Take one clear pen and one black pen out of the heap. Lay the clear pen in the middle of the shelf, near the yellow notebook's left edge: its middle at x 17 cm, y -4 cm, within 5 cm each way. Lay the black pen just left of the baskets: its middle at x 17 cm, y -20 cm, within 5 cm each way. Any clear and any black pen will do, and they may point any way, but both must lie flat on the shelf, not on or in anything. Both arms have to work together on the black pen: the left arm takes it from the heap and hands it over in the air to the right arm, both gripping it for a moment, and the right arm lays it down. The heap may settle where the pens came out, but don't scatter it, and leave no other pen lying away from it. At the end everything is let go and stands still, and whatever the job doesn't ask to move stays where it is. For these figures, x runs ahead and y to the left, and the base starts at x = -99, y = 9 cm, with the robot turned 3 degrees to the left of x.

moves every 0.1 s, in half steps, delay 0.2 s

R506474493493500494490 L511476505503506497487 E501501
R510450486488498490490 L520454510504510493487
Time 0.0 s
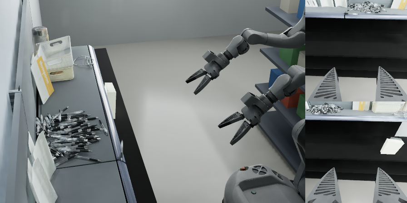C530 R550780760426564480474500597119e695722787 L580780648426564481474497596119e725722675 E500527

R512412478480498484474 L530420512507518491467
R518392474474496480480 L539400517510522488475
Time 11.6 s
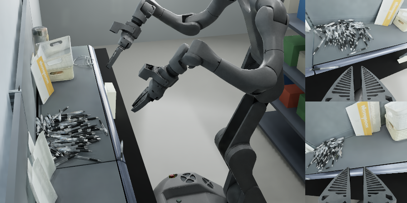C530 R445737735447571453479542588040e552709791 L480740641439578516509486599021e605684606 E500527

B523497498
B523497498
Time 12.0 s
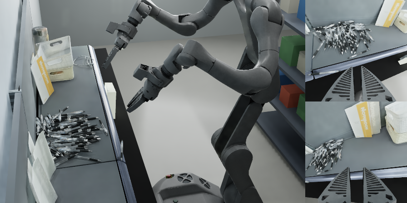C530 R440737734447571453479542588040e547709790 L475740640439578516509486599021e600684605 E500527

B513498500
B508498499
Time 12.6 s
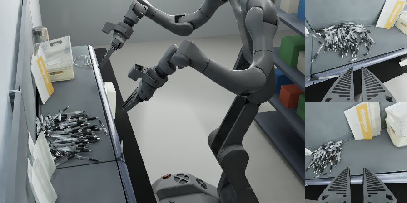C530 R435737734447571454479542588040e543709790 L470740640439578517509486599021e595685605 E500527

hold
L475510502496490499500
L448520504494480499500
L410524514492470498500e415504532
L385528517490462500500e391498547
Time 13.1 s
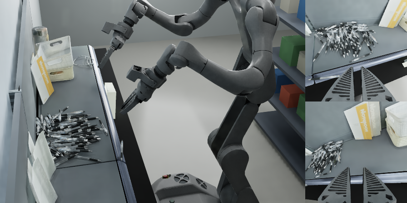C530 R435737734447571454479542588040e543709790 L467742639440579511504489599021e591685606 E500527

L375518510489458504500
L378518513489460504500
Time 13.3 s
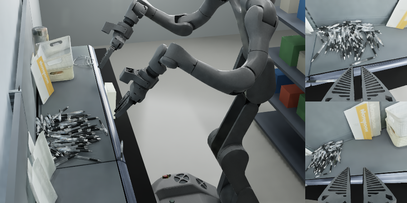C530 R435737734447571454479542588040e543709790 L459747641440580502493493599021e582686610 E500527

L398498489491464504500e375346516
L407482466490466506500e392366531
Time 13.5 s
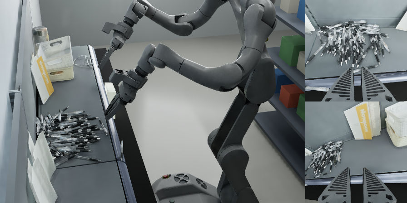C530 R435737734447571454479542588040e543709790 L449753646442581493482496598021e571681613 E500527

L429470459492476508500e433414525
L451452472496488509500
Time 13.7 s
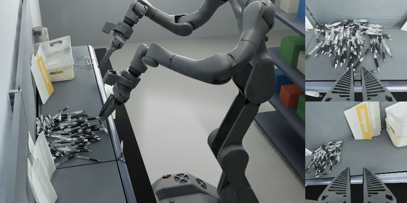C530 R435737734447571454479542588040e543709790 L444757647444582486474499596021e561671615 E500527

L484478498
L499498504
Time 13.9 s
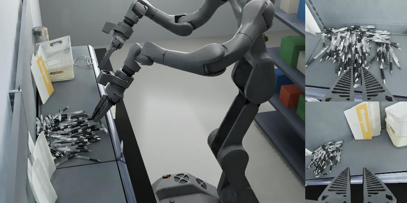C530 R435737734447571454479542588040e543709790 L437754643443579479466500594021e555663617 E500527

hold
hold
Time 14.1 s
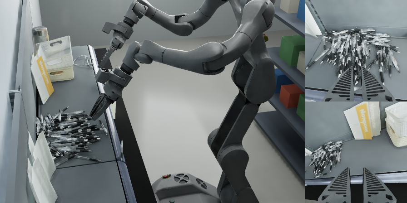C530 R435737734447571454479542588040e543709790 L436752643442579479466500594021e554662617 E500527

L492526500
L481550496
L484546498
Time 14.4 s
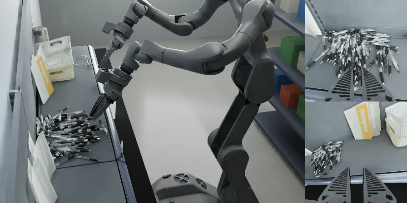C530 R435737734447571454479542588040e543709790 L436752643442579479466500594021e554662617 E500527

L491532502
L495524503
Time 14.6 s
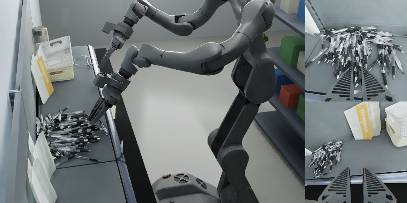C530 R435737734447571454479542588040e543709790 L434758642443579479466500594021e553664620 E500527

L498522501
L500512502
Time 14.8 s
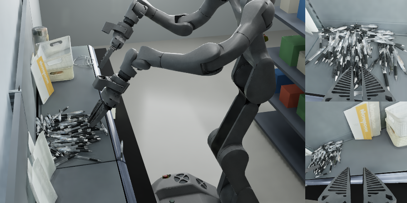C530 R435737734447571454479542588040e543709790 L433761642443579479466500594021e552665621 E500527

L500506502e496492501
Le496490501
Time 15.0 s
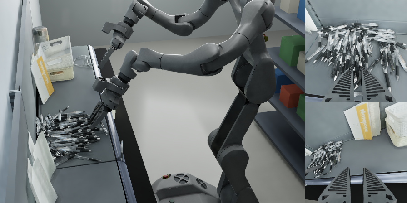C530 R435737734447571454479542588040e543709790 L433762642443579479466500594021e552665621 E500527

L494492501
L498494501
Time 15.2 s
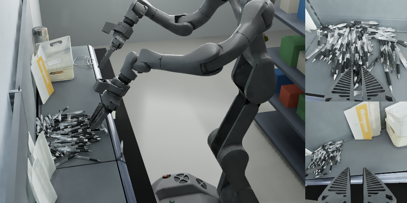C530 R435737734447571454479542588040e543709790 L434764642443579479466501594021e552665622 E500527

L500500502502500500495
L501500502500500500495
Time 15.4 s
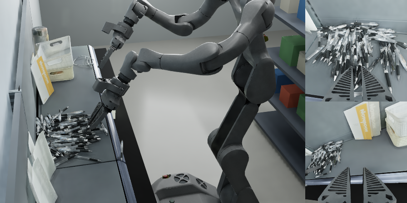C530 R435737734447571454479542588040e543709790 L433763642443579479466500594021e551664621 E500527

L501500502500500500491
L500500502500500500492
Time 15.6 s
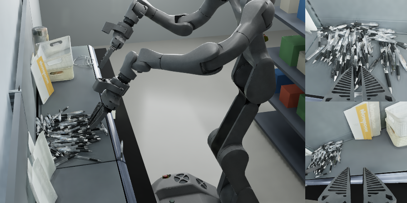C530 R435737734447571454479542588040e543709790 L433763642443579479466500594018e551664621 E500527

L500500502500500500493
L500500500500500500495
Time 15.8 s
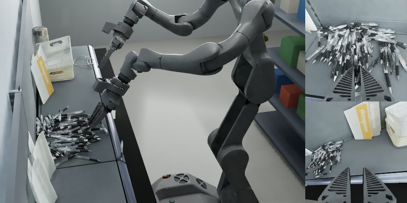C530 R435737734447571454479542588040e543709790 L433763642443579479466500594012e551664621 E500527

L500500500500500500495
L500500500500500500495
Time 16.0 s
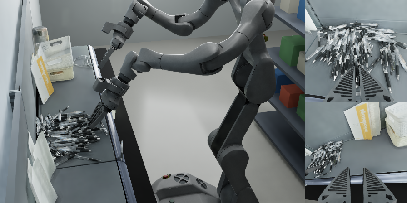C530 R435737734447571454479542588040e543709790 L433763642443579479466500594009e551664621 E500527

L500500500500500500505
hold
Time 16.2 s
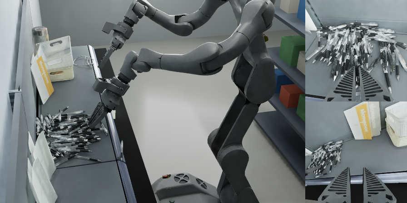C530 R435737734447571454479542588040e543709790 L433763642443579479466500594009e551664621 E500527

hold
hold
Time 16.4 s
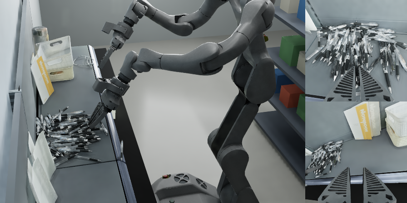C530 R435737734447571454479542588040e543709790 L433763642443579479466500594008e551664621 E500527

hold
L517494508
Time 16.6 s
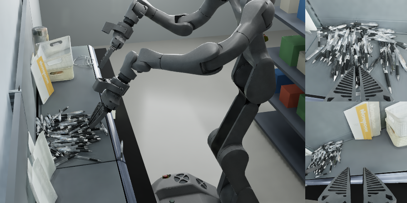C530 R435737734447571454479542588040e543709790 L433763642443579479466500594009e551664621 E500527

L531486515
Re503494533 L541480518
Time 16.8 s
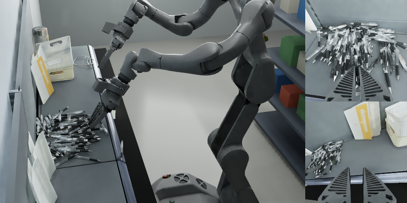C530 R435737734447571454479542588040e543709790 L433763642443579479466500594009e551664621 E500527

Re504492544 L544476514
R493502496499502498500 L540444511
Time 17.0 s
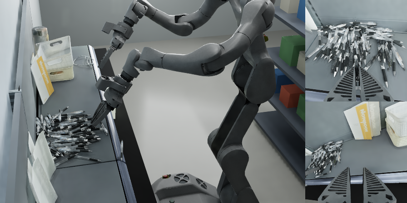C530 R435737733447571453479542588040e543709791 L437761645443579479466500594009e553664619 E500527

R491506475493500496500 L532404505
R482504453489498495500e482482516 L485372529511498515500
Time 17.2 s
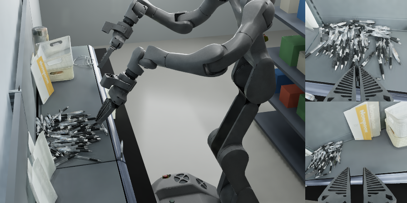C530 R435737734447571454480542588040e543708794 L443761647444581480466500594009e555661617 E500527

R474504443487498493500e475476519 L462386567525500524500
R461500446487500493500 L469456608536504521500e510496492
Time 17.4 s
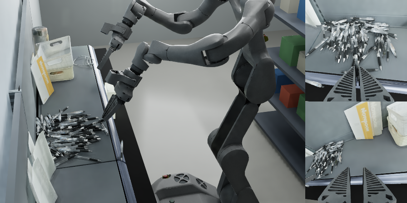C530 R434737730449571451479546587040e542708793 L447753649444581481466499594009e554650615 E500527

R459498437483498494500 L467494624543506520500e500520502
R460500431483498494500e465474484 L459498632544506522500
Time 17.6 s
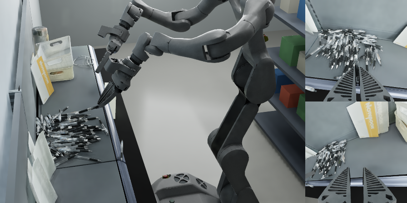C530 R432738724452570447480550584040e539706793 L443744658438577489467486593009e555647613 E500527

R462502434483498494500e465472484 L461502633544506522500
R460498452487500495500 L464506629542506522500
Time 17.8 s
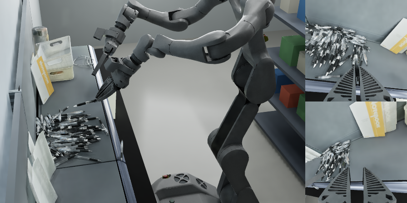C530 R429739716454568442480555581040e536704790 L439743670432573502470469591009e555649614 E500527

R466500459489500495500 L464508621541504520500
R474500469492500498500 L475508591529502515500
